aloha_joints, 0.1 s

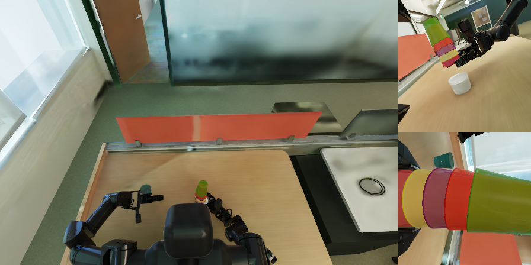R joints 4 -22 34 -72 -21 -26 23, 424 -57 123, 67 74 -10, 74 -67 -7, 76. L joints -25 60 -48 -88 -85 -46 35, 394 172 207, 17 -92 -35, 31 38 -87, 107. Camera -94 -27 1415, 64 -3 -77, -4 -100 1
[-0.438, 1.043, -0.830, -1.529, -1.489, -0.802, 0.604, 1.00, 0.063, -0.391, 0.589, -1.259, -0.375, -0.455, 0.397, 0.71]

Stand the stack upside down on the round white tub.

[-0.438, 1.043, -0.830, -1.529, -1.489, -0.802, 0.604, 1.00, 0.046, -0.361, 0.586, -1.173, -0.348, -0.526, 0.394, 0.59]
